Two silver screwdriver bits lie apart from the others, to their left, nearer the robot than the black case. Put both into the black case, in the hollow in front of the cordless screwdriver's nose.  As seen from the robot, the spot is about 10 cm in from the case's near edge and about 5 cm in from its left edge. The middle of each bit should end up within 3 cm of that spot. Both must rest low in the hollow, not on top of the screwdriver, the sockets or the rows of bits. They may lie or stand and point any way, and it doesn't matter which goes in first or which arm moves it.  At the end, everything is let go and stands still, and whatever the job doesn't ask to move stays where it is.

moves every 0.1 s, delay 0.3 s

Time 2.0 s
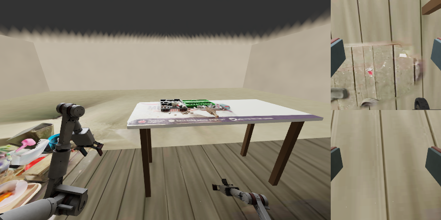C519 R598700405499569573600500502079e606658259 L399609379502596528600497502079e397610323 E500519

L501445502503500497500
L503445501503500497500
L506445501503499497500
L511446502503500497500
L514447502503500497500
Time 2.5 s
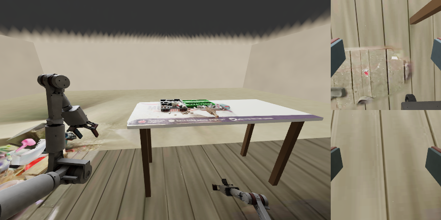C519 R598700405499569573600500502079e606657259 L399580379508594533600491503079e399587333 E500519

L519450503504499497500
L513470502501500499500
L508475499503500500500e475478497
R499502500 L510478501501500499500e485478498
R500505499 L511474501501500499500
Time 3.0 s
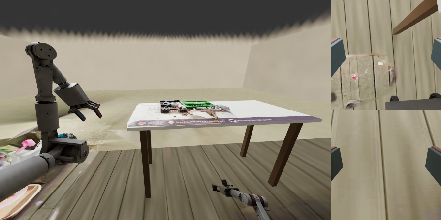C519 R600705403500568573600500500079e606660256 L409559381514591539599484501079e399570336 E500519

R500506500 L511477502500500499500
R500507500 L516473502502500498500
R501508499 L512478502500500499500
R500508499 L516474502502500499500
R500509500 L512477501500500499500
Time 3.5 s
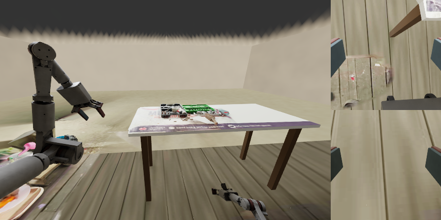C519 R599711405500569573600500501079e605657258 L414554382516590541598482502079e394566336 E500519

R500509499 L516474501502500498500
R501509499 L512478502500500499500
R501509499 L516474502501500499500e519477501
R500508500 L512477502500499499500e517479501
R500508499 L517473501502501498500
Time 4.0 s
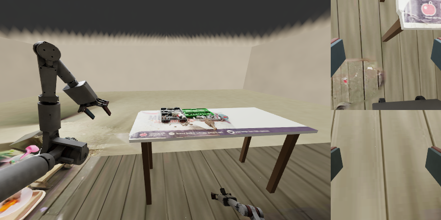C519 R598726404500569573600500500079e602660258 L420556385519588543598479501079e397570339 E500519

R501509499 L511478502500500499500
R501509499 L515474502502500498500
R501509499 L512477502501500499500
R501509499 L516474502502500499500e518478500
R502509499 L512478501500500499500e515478500
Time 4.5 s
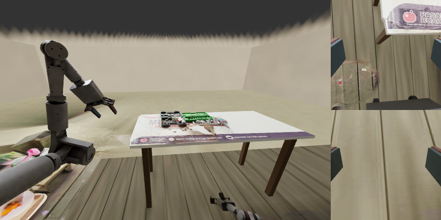C519 R595735404499569573600500501079e601658260 L425553385521586546597476501079e402568338 E500519

R502509499 L517474501501500498500
R502508500 L512478502500500499500
R503508499 L516473501502500499500
R504509499 L512478502500500499500
R504508499 L516474502502501498500e518478499
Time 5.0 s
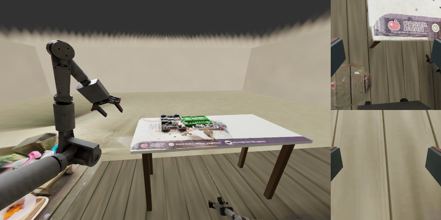C519 R596746404498569573600501501079e605657263 L436552385523585548596473501079e412569337 E500519

R506508499 L512477502501500499500
R508508499 L518474501501500499500
R510508499 L512478502500499499500
R516507500500501497500 L503491500
R521507502501502497500
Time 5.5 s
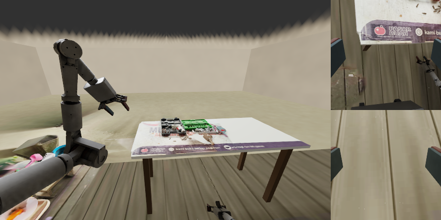C519 R594757405496569573600503502079e608656271 L445550387526583550595470500079e419569337 E500519

R520506503501504499500
R515505502
R514505502500503500500
R513506502
R505506498
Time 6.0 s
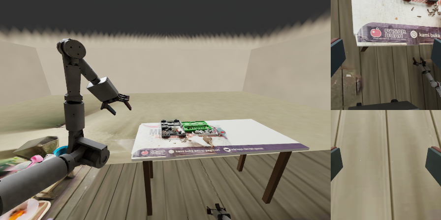C519 R593760402498569573600500502079e606652273 L444548386526582550595470500079e418567337 E500519

R500506495
R499505496
R499503498
R499502498
hold
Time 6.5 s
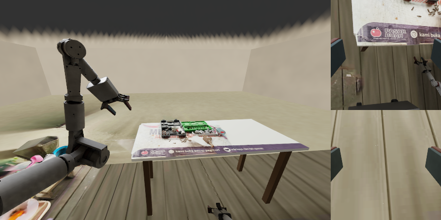C519 R595761403499568573600500500079e606652275 L444548386526583550595470500079e418567337 E500519

hold
B504499500
B509497500
B514496500
B517494500
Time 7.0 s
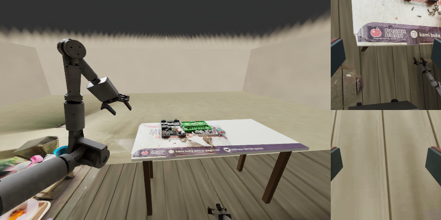C519 R594762403499569572600500501079e606652276 L444548386526583550595470500079e418567337 E500519

B518494500
B518494500
B518494500
B518494500
B519493500
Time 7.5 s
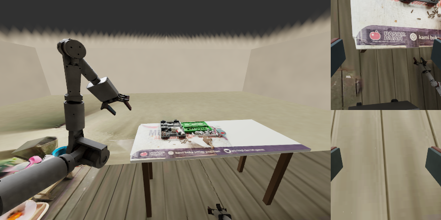C519 R596766404499569572600500501079e607656277 L445553388526583550595470500079e419571338 E500519

B519493500
B519493500
B518494500
B518494500
B518494500
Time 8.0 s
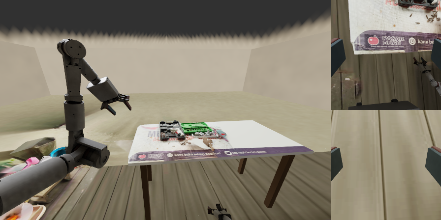C519 R597764405499569572600500501079e609654277 L447551388526583550595470500079e421569338 E500519

B518494500
B518493500
B518493500
B518493500
B519494500
